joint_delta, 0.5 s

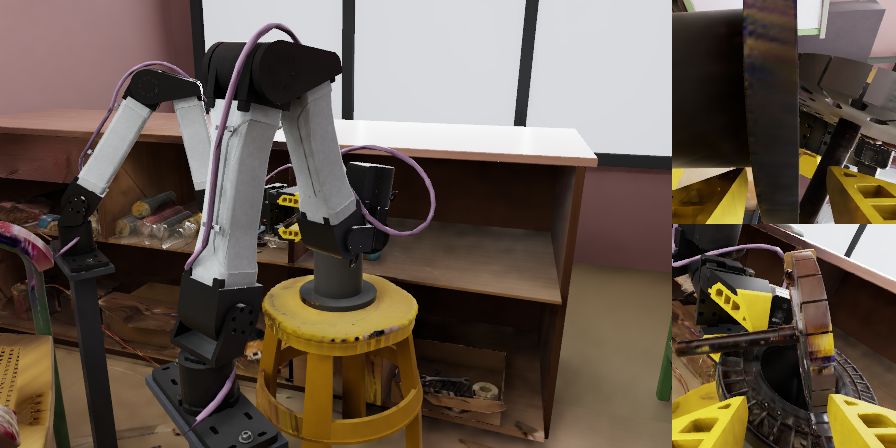R joints 12 104 32 61 -55 -32, 343 -96 190, 37 92 -11, 88 -30 38, 43. L joints -25 124 44 77 52 -87, 348 3 159, 23 -97 -3, 0 -3 100, 43. Camera -211 -828 453, 58 76 -29, 80 -60 0

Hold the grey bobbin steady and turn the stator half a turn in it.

R522517522549532522457 L495505508488476486457
